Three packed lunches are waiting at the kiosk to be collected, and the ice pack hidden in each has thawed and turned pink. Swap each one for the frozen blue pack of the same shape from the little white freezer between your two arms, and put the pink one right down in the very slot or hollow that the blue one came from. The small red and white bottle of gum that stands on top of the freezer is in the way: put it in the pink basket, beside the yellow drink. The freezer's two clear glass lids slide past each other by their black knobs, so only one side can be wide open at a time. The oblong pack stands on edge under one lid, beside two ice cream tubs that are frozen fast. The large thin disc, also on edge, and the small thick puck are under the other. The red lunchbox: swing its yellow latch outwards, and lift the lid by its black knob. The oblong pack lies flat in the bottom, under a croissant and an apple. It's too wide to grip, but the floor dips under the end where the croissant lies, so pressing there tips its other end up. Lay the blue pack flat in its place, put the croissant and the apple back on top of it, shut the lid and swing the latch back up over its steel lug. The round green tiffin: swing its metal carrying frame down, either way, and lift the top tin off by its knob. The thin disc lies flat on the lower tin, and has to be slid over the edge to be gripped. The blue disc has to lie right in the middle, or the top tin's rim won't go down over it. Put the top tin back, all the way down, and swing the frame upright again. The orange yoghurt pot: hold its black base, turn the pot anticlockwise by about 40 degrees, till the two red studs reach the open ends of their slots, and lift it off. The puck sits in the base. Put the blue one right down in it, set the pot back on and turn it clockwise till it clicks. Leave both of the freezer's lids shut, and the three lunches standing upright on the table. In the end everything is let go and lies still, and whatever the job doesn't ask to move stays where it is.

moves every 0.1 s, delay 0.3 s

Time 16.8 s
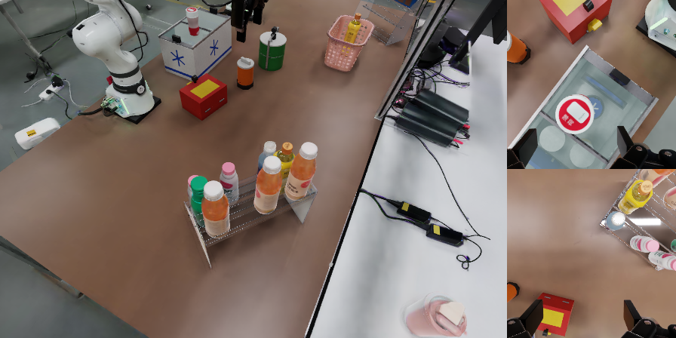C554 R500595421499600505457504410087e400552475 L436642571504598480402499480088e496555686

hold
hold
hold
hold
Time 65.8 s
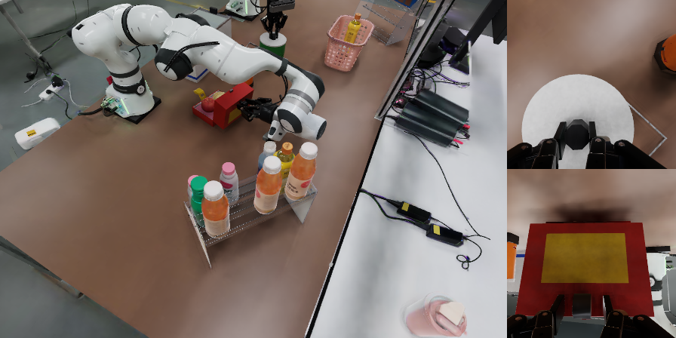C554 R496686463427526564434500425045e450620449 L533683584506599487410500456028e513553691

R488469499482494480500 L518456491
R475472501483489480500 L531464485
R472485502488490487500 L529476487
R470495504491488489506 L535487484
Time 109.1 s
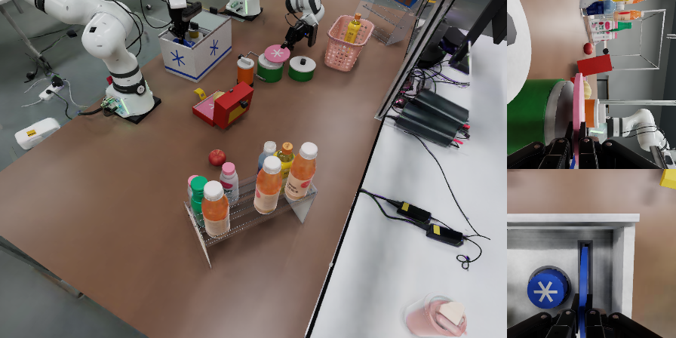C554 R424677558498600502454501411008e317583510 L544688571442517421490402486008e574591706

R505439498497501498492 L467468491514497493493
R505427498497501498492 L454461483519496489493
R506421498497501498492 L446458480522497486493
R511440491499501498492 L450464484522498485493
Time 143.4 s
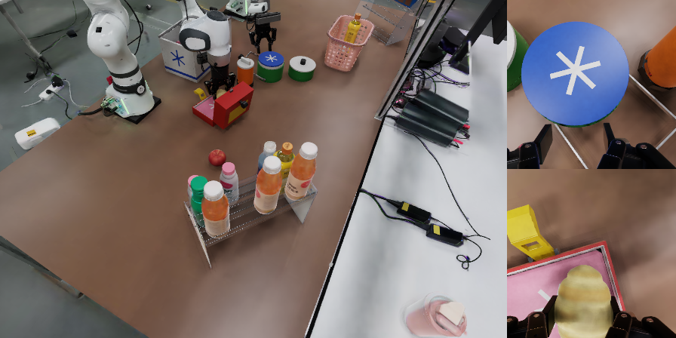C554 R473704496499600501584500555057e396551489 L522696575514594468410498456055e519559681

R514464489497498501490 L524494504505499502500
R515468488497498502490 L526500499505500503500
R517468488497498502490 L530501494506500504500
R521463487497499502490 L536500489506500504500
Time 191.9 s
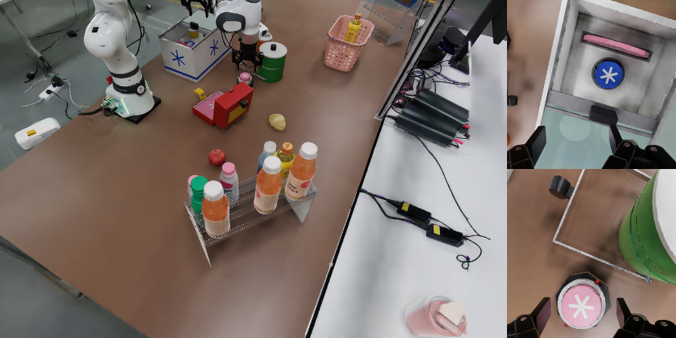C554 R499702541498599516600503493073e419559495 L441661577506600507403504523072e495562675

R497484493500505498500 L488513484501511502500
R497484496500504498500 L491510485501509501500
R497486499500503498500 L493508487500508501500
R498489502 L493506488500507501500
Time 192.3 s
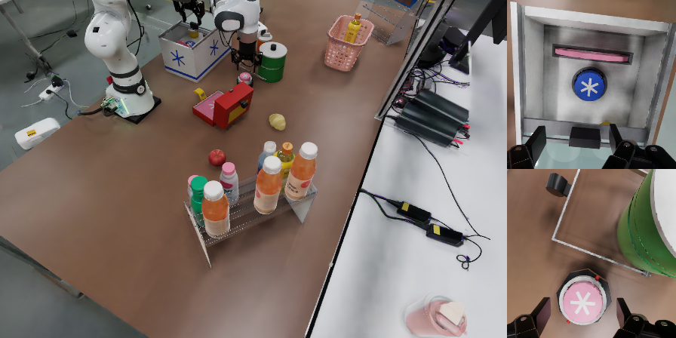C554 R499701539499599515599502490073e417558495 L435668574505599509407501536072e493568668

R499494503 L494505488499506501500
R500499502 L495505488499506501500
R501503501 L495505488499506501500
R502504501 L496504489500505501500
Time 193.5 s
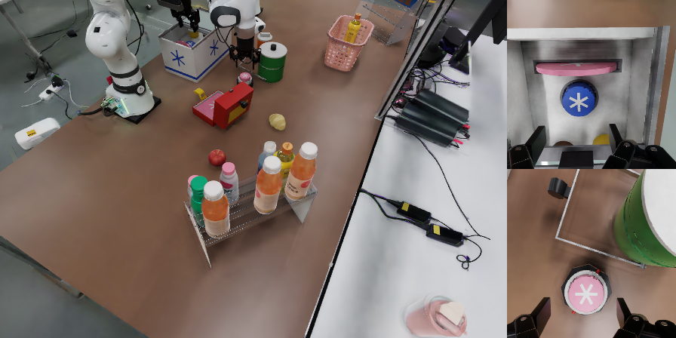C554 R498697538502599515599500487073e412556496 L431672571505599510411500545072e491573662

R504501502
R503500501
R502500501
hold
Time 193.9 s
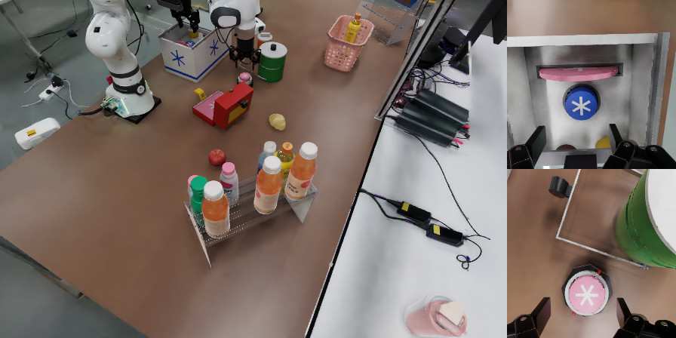C554 R498698538501599515599500487073e413556496 L431672570504599510411499546072e492573662

hold
hold
hold
R499506499 L500507500
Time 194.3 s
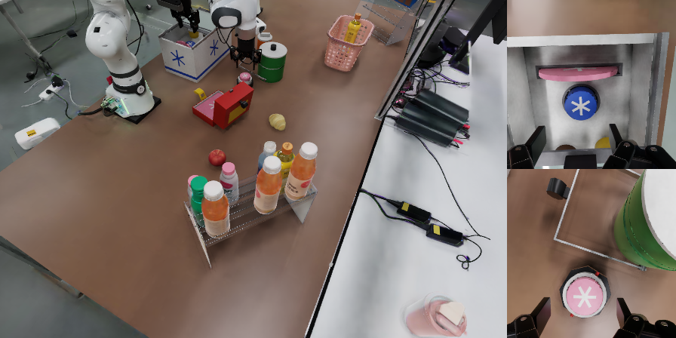C554 R499698539502599515599500487073e414557496 L431672570504599510411499546072e492574661

R498512499 L499515499
R498526499 L499525499
R498535499 L498530499
R497539498 L497531498
R497532498 L497525499
R498520497 L498522499
R500508497 L499520499
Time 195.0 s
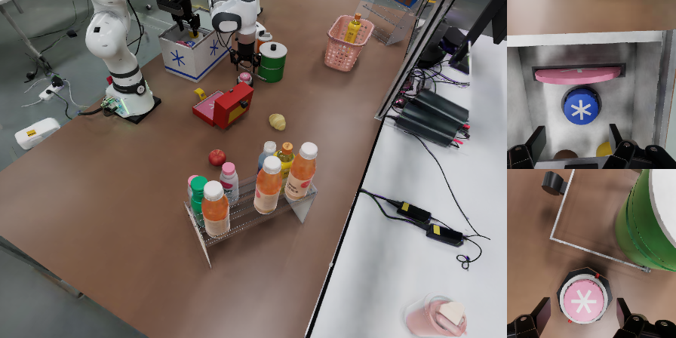C554 R499704539501599516599501487073e417559496 L431677570505599511412499547072e492575660

R501500497 L500519500
R502497497 L500518500498498499500
R501497497 L501516500498498499500
R500498497 L501515500498498499500
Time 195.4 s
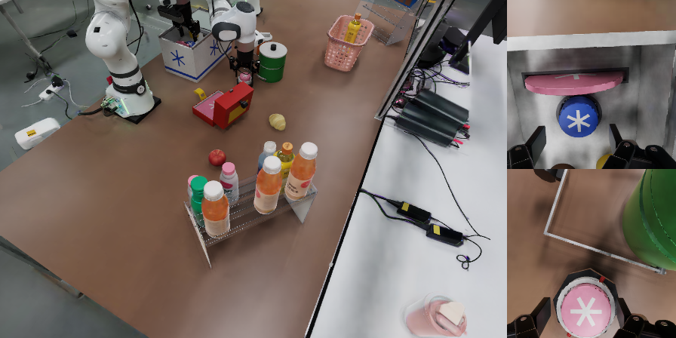C554 R498711539501599517599502486073e423562496 L430683570504599511412498547072e492578657

R500498497 L501514500498497499500
R499498497 L500514500498497499500
R499498498 L500513500497497499500
R499498498 L500511500497497499500
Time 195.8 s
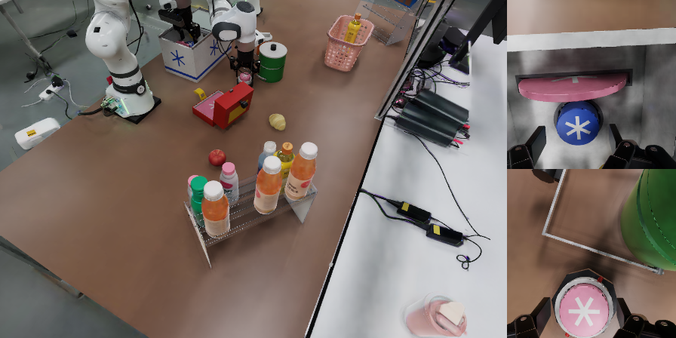C554 R498711539501599517599501487073e423562496 L430687570504599512412498548072e492579656

R498498499 L500508500498497499500
R498498499 L501505500498497499500
R498498499 L501504500498497499500
R498498499 L501504500498497499500
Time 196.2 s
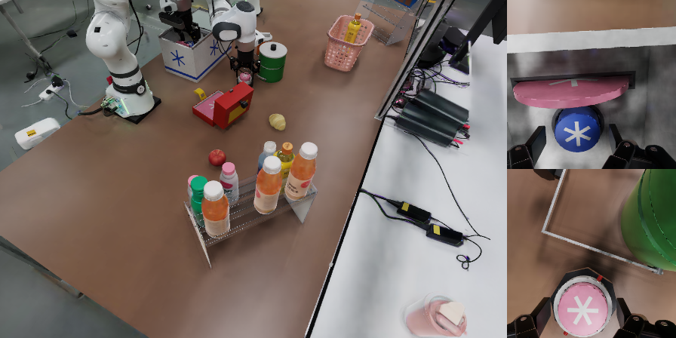C554 R499711538501599516599500488073e423562496 L430689570504599511412498548072e492580656

R498498499 L501504500498497499500
R498498499 L500503501498498499500
R497499499 L500502502
R497499499 L501500502
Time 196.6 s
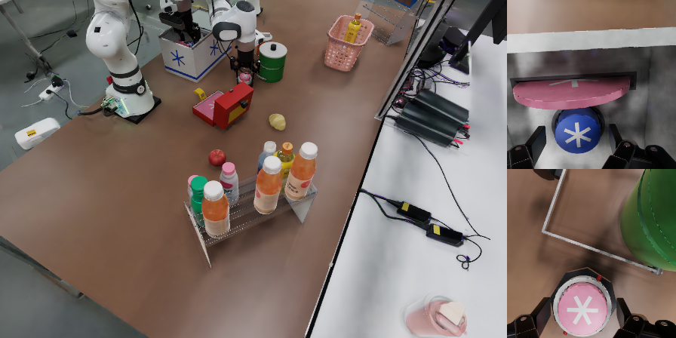C554 R499710538502599516599500488073e423562496 L430690569504599511412498547072e491580656

R498500499 L502498501
L503496501
L503496501
L502496501
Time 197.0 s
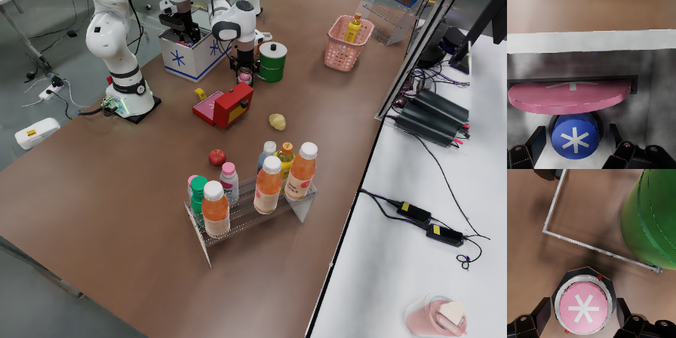C554 R498710538502599515599500487073e422562496 L430692570504599510411499546072e491580656

L502497501
L501499501
hold
hold
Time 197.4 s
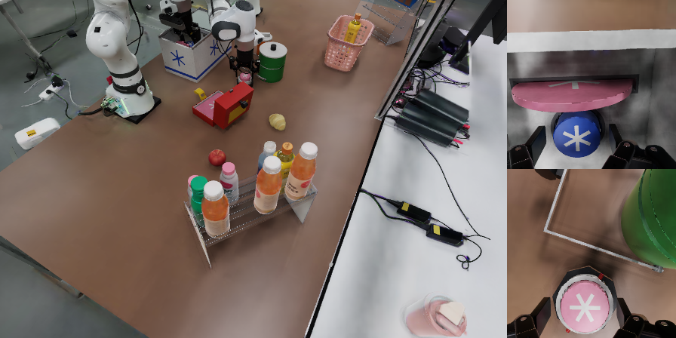C554 R498710538502599515599500487073e422561496 L430691569505599509411500546072e491580656

hold
hold
hold
hold
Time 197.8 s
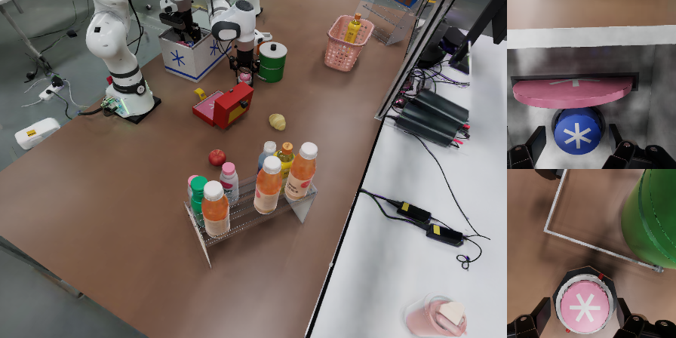C554 R498710538502599515599500487073e422561496 L431691570505599510411500546072e491579657

R500500501500500500460 L499500500500500500460
R500500501500500500460 L499500500500500500460
R501500501500500500460 L500500500500500500460
R500500501500500500460 L500500500500500500460
R500502500500500501460 L499500500500500500460
R500502500500500501460 L500500500500500500460
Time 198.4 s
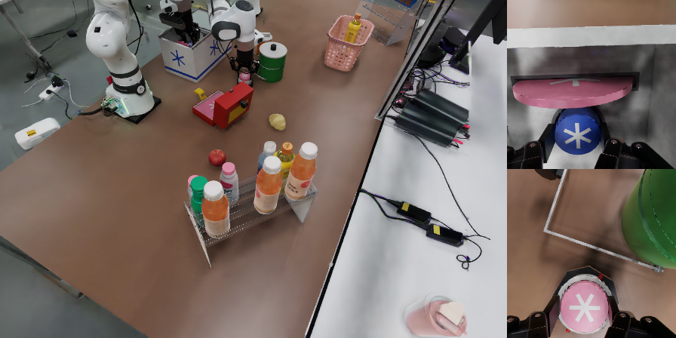C554 R498710538502599515599500487053e422561496 L431691570505599510411500546052e491579657

R500502500500500501460 L500500500500500500460
hold
hold
hold
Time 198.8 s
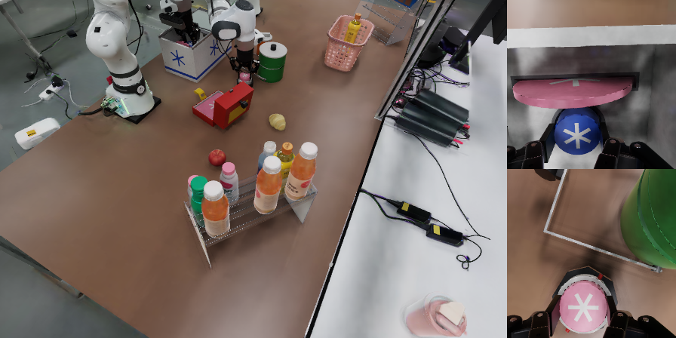C554 R498710538502599515599500487052e422561496 L431691570505599510411500546052e491579657

hold
R501491501 L500490500
R501481501 L500480500
R499474500 L500465500
R497468498502500500490 L500453501
R495464497 L499445501
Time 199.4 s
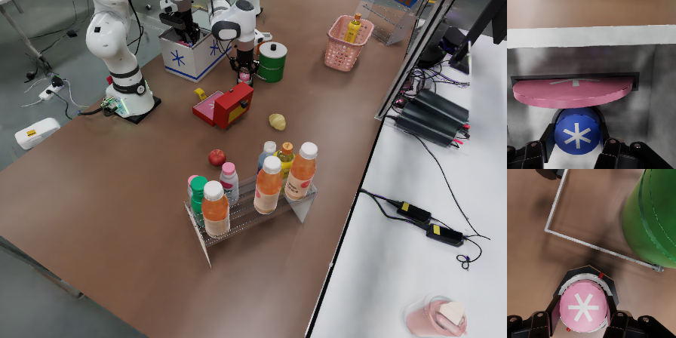C554 R498710538501599515599501487052e421561496 L431690570505599509411500546052e491579657

R494470497 L498455502
R482473492506502501490 L497456503503499502490
R470475487509503502490 L496457504503499503490
R460475481511502503490 L496453504504500503490
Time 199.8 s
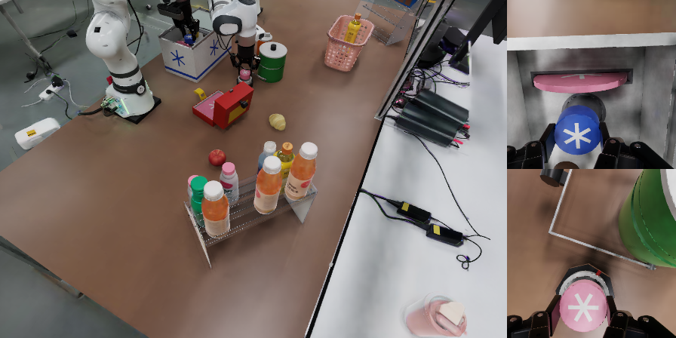C554 R499704537500599514599501488052e418559496 L431679569507600507411503546052e491576660

R466478482508501501490 L496462503503500503490
R465476481508502501490 L500469507503500503490
R462475482509502501490 L504477511503500504490
R458473481511502501490 L509481514504500504490
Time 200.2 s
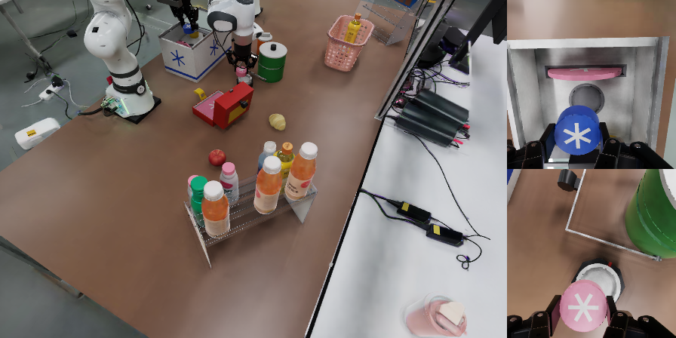C554 R493699534497598521599506485052e411555494 L432667569508599507411504545052e491572663

R467477484509502500490 L508486514504500503490
R467476483509502500490 L518488521504500503490
R465475482509503500490 L526490527503500503490
R462473480511503500490 L535490533503499503490
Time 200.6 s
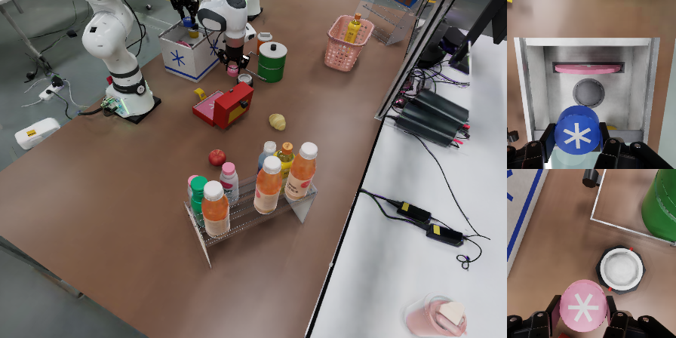C554 R482694528494595530598512483052e399552493 L434660570507600507410503543052e493569666

R470476484509503499490 L529491528502500503490
R469474487509503499490 L532494526501499502490
R466472491508503499490 L533498525501499502490
R462469492509504500490 L536501526501498503490
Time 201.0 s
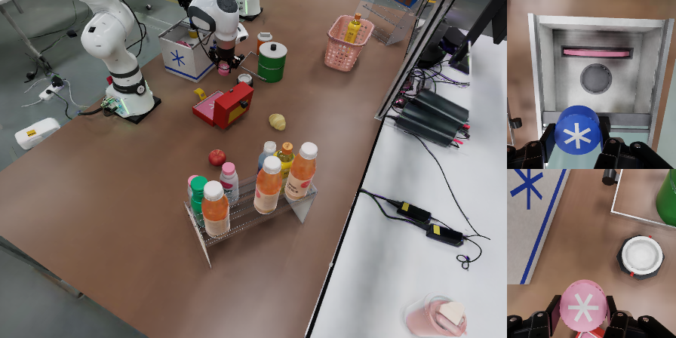C554 R473690523491593536597517481052e390550493 L441659574506599509408502540052e496565670

R470473494508503498490 L528501521501499503490
R470471498507504498490 L531501520500498503490
R468469502506504498490 L532501520500498503490
R464466505505505500490 L537503521500497504490
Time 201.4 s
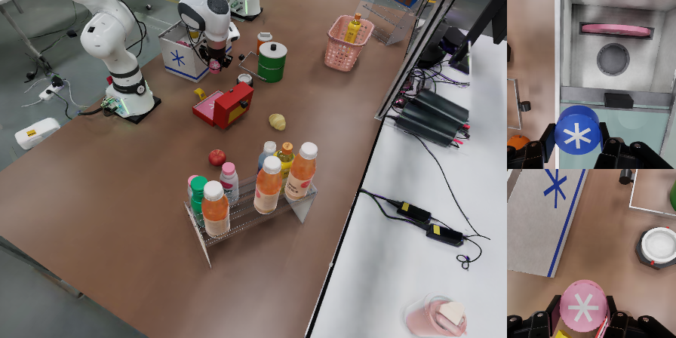C554 R462684519487590542595523480052e376549493 L454659580507599510407503536052e499559679

R473471505504506499490 L529501517500498504490
R472470506503506499490 L532501514500498503490
R470469507502506499490 L534501512499497503490
R465466509502506500490 L538503511499497503490
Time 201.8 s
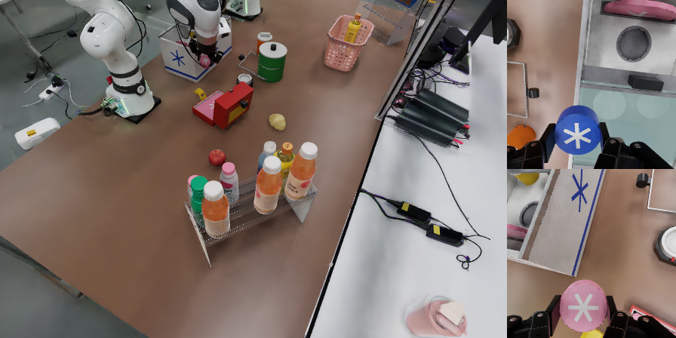C554 R454678520485588545594527479052e364551494 L463661584506599511405502532052e501556684

R474473506501505498490 L529501509499498504490
R476473512497505498490 L525505498500498504490
R477474519495504498490 L520509486500497503490
R475473528492504499490 L520515476500497504490
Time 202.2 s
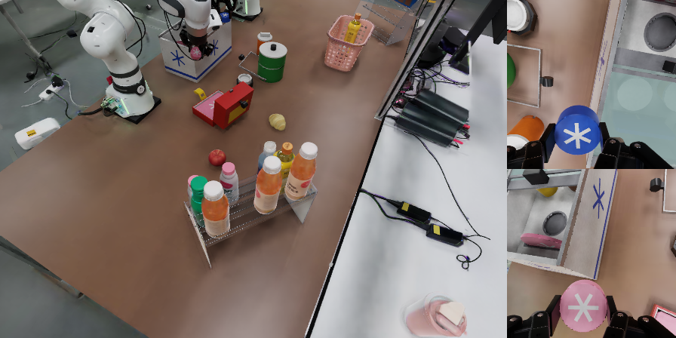C554 R444669523483586547591532475052e348556497 L476663587506599511403503526052e502554689

R482479522493502497490e452534511 L513514478500498504490
R486484528492502495490e456534509 L511519470500498503490
R490487534492503494490 L510522462500498503490
R490488544492504494490 L510525455500497502490
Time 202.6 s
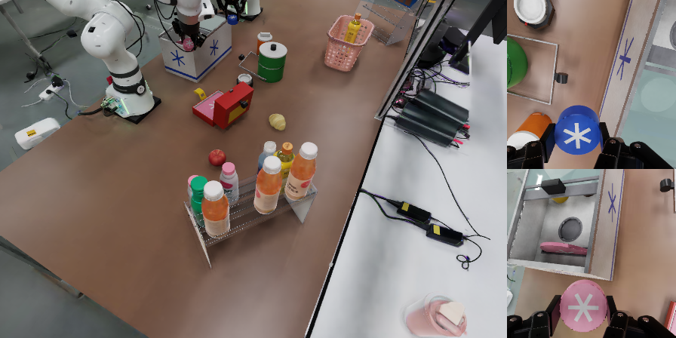C554 R437664527482588543589533470052e336562498 L483665586505599510402502521052e504554689

R492488539495503495490 L507521460501497502490
R495490543496502493490 L507523458501496502490
R498492546496503491490 L508525456501496502490
R500494552496503489490 L510526453500495502490
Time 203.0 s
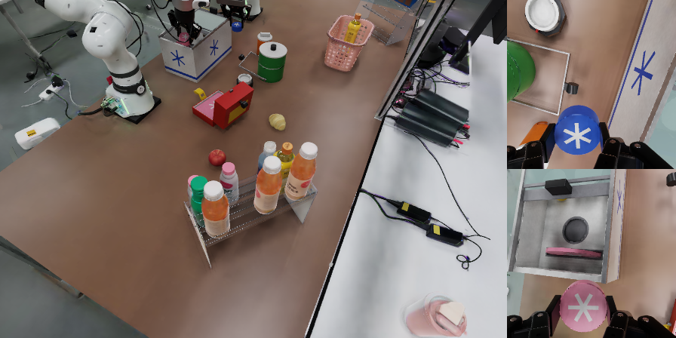C554 R433662535484593533589528464052e328568499 L488670579504599510402502518052e507557683

R502495543497503490490 L507521460500496502490
R502496545497502489490 L507523459501496502490
R503496547497503489490 L507525457501496501490
R504497553497503488490e488516515 L509527453500495501490
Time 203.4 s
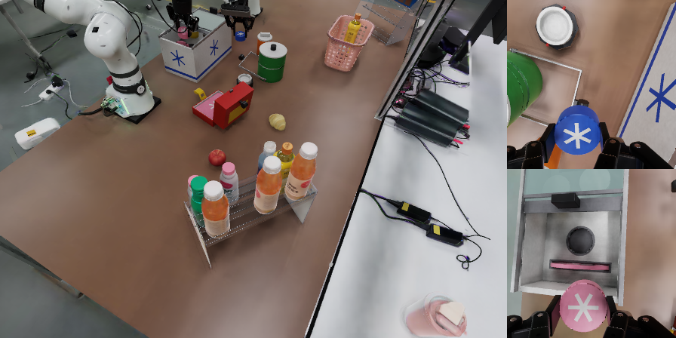C554 R430661547490597523589519460052e323572499 L493678569502599510401501514052e510564672

R503496545498502490490e490514515 L506523461501496501490
R503499540499501491490 L504526461501496501490
R505501536500502492490 L503528459502496500490
R506504536500502492490 L504531456502496500490
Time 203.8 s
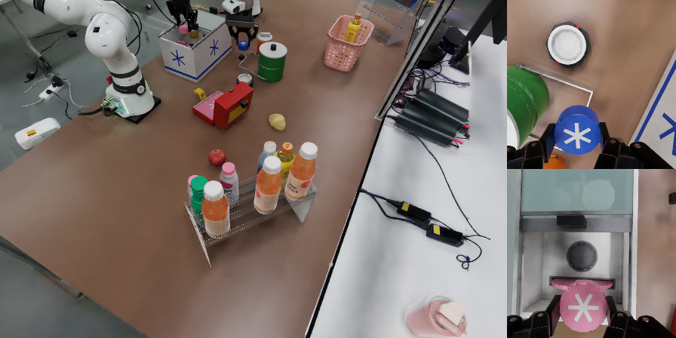C554 R429662558498599516590509456052e321574500 L496684560501600509400500509052e513571664

R507503530501502494490 L502526463502497500490
R507514524502501496490 L501529462501497500490
R508524518504501497490 L500532461501497500490
R508531515504500498490 L500532460501497500490
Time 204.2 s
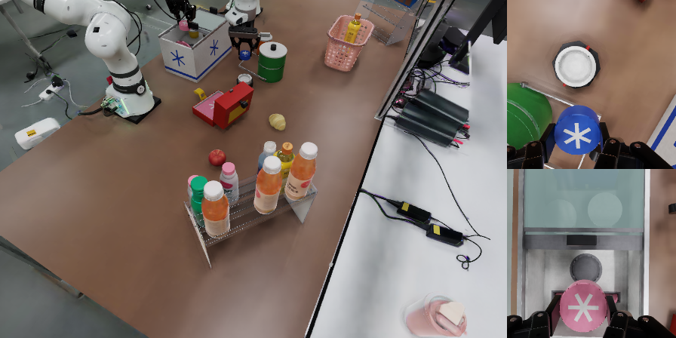C554 R429664566504599511589501455052e320576503 L498691551501600509400500506052e513580656

R507529512504500499490 L500528465
R506529510505499500490 L499520474
R505527511505499500490 L499512483
R505525510506499501490 L500505489
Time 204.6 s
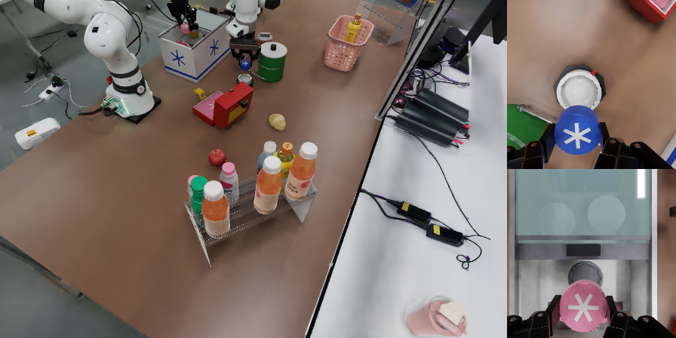C554 R429670568507599509589498454052e320577506 L499698543500600509400500504052e513588650

R505523510505498501490 L500501493
R505519509505498501490 L501501494
R506516509505498500490 L500502495
R505514509506498500490 L500503495
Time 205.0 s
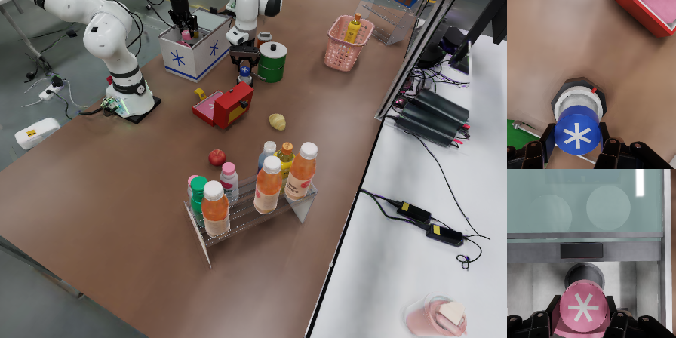C554 R429678568507599509588498453052e322576508 L499701539500600509400499503052e512595646

R505513509506498500490 L500503495
R505513508505498500490 L500503496
R505513508505498500490 L501501498
R505510508505498500490
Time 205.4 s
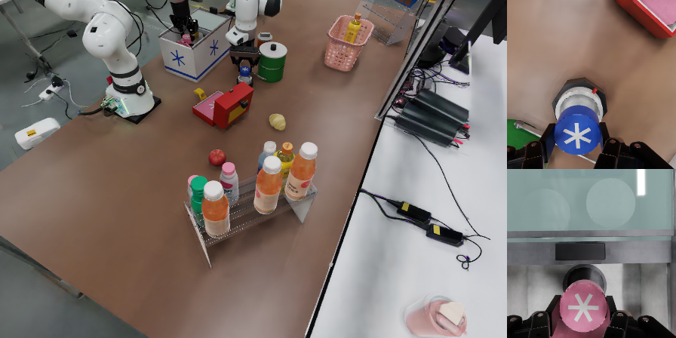C554 R429682568507599509588498453052e324575510 L498702538500599510400500503052e511597646

R505507508505498500490 L501498501
R505504508505498500490 L500498502
R505503508505498500490 L500498502
R506503508505498500490 L500498502
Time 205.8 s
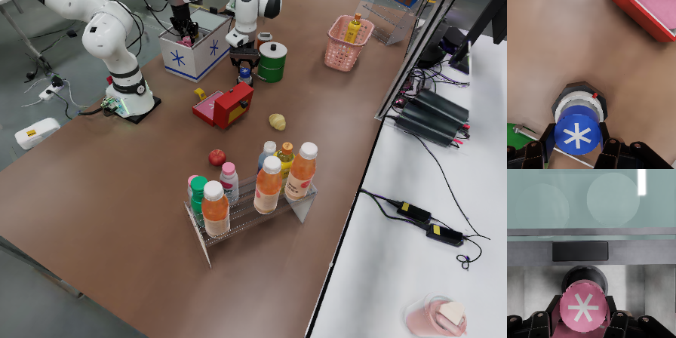C554 R429684568507599509588498453052e325574510 L499702537500599510400500502052e511598645

R506502508505498500490 L500498502
R505503506504498500490e504498505 L500498502
R503502504503499500490 L500498502
R501501503 L500498502
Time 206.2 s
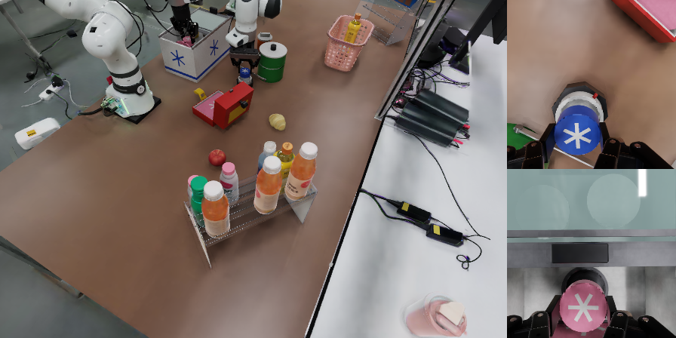C554 R430684569507599510588499453052e326574511 L499702537500599510400500502052e511598645

R500500502 L500498502
R499499501 L500498502
L500498502
L500499502
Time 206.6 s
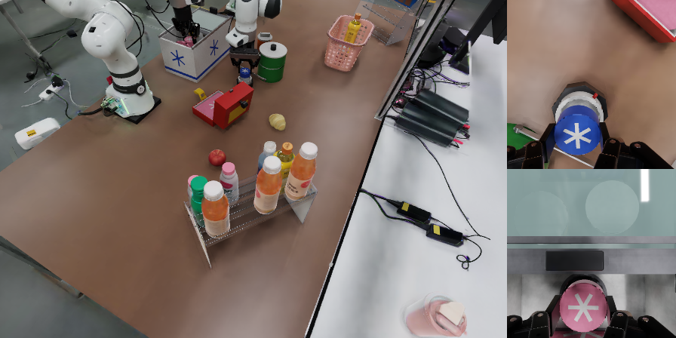C554 R431685570507599514589500454052e327573512 L499702537500599510400500502052e511598645

L500499502
L500500502
L500501502
L499501502
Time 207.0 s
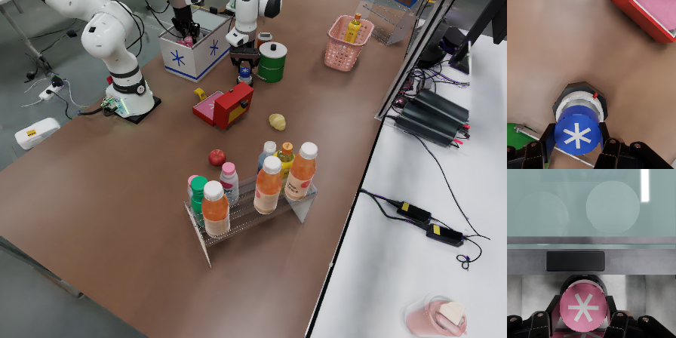C554 R431685570507599514589500454052e327573512 L499702537500599510400500502052e511598645

hold
hold
hold
hold
hold
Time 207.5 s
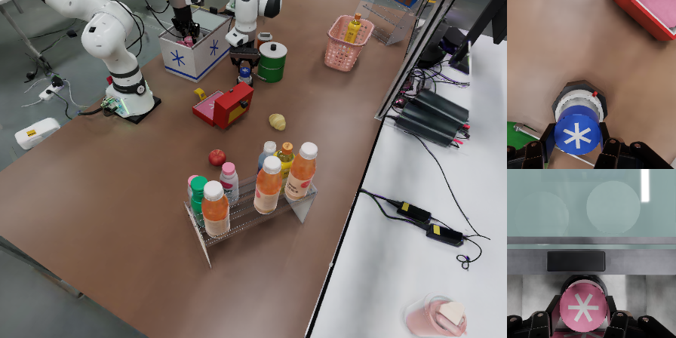C554 R431685570507599514589500454052e327573512 L499702538501599511400500502052e511598645

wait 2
R501502501 L500504499
R501505502 L500507498
R501510502 L500510498
R501514501 L500513497
R502513499 L501512496
R503513498 L501513495
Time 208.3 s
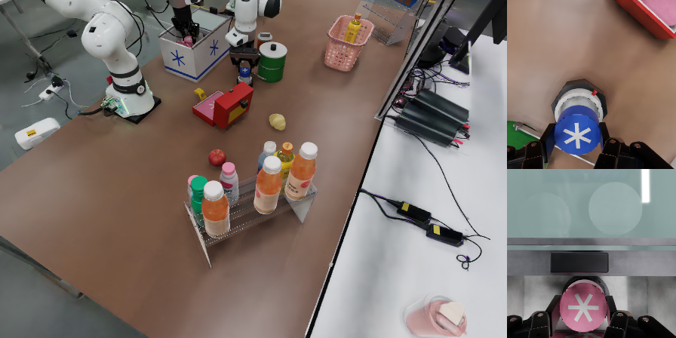C554 R430685571507599514589501454052e327573512 L498702538501599511400500503052e511598645

R503513497 L501514495
R503514498 L501515494
R502512498 L501517494
R501510498 L501518494
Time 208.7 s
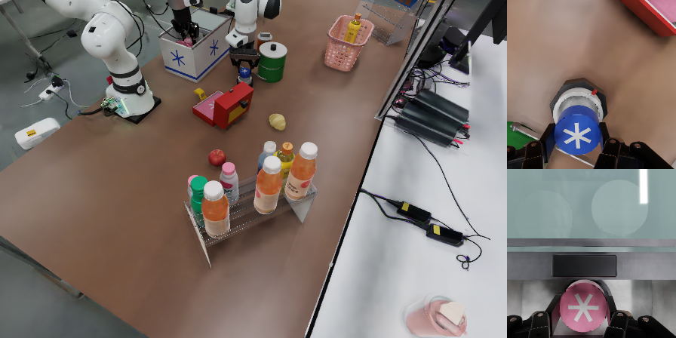C554 R430688572509599514589499454052e326574513 L498704539500599511400500503052e511598645

R500508499 L501517493
R500507499 L501514493
R500507499 L501511493
R500506499 L501511493
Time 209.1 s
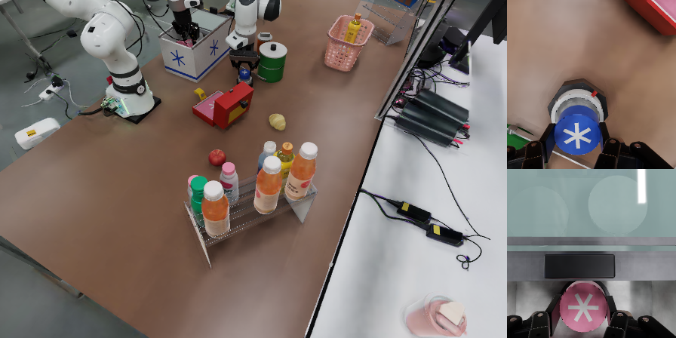C554 R431689571509599513589498454052e327574514 L498706539500599511400500503052e511598645

R499505500 L501511493
R499503501 L501511493
R499503501 L501511493
R499503501 L501511493
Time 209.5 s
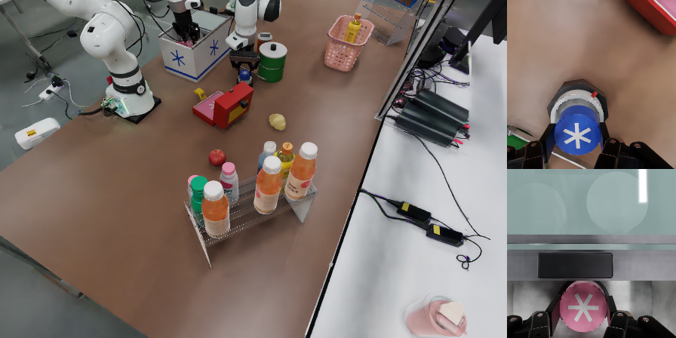C554 R431690571508599513589499454052e328573515 L498706539500599511400500503052e511599645

R499503501 L501511493
R499503501 L501511494
R499503501 L501511494
R499503501 L501511494
R499503501 L501511494
R499503501 L501511494
R499503501 L501511494
R499503501 L501501494
R499503501 L501492494
R499503501 L501492494
R499503501 L500492495
R499503501 L500493496
R499503501 L500494497
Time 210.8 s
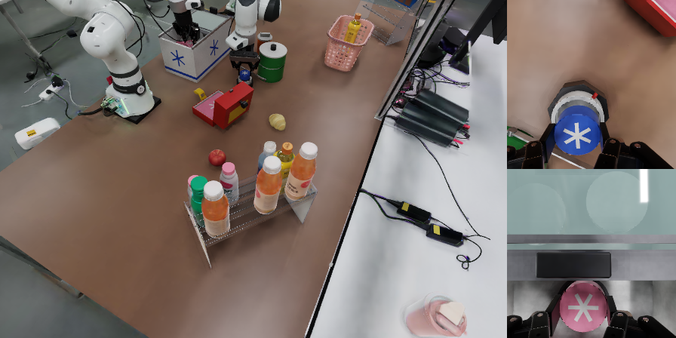C554 R431690571508599514589499454052e329573515 L499706539500599511400500503052e512599645

R499503501 L500494497
R499503501 L500494497
R499503501 L500495497
R499503501 L499496499
R499503501 L499498501
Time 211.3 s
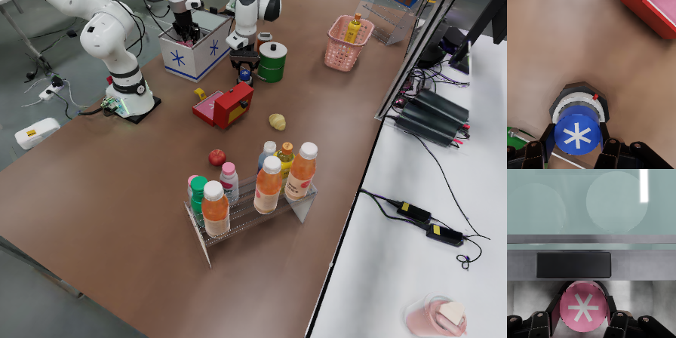C554 R431690571508599514589499454052e329573515 L499705538500600510400500503052e512599645

R499503501 L498499501
R499503501 L497500501
R499503501 L497501501
R499503501 L498501500
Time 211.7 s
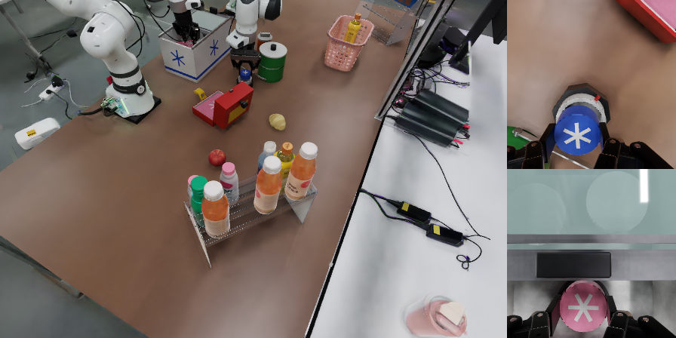C554 R431690571508599514589499454052e329573515 L499704537501600510400500502052e511599645

R499503501
R499503501
R499503501
R499503501
